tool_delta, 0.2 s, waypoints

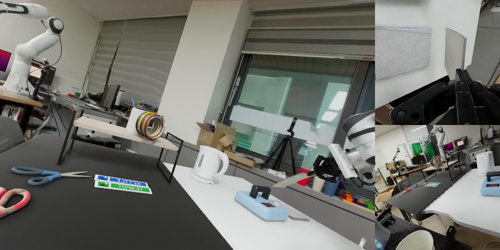R 613 46 858, -35 64 68, -33 -77 55, 2. Camera 264, 0 0 100, 95 -30 0

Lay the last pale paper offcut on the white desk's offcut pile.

R483459530499499505498
